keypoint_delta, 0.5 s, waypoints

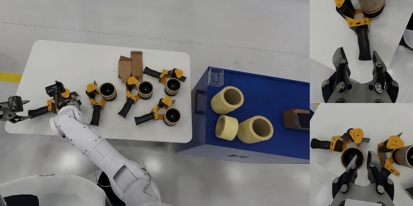R -349 815 289, -32 74 60, 89 1 46, 25. L -553 845 249, 55 76 34, 24 25 -94, 68. Camera 934, 7 94 34, 100 -8 0

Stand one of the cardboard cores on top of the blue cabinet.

R504536499522502510477502487 L509552505499498501502501493
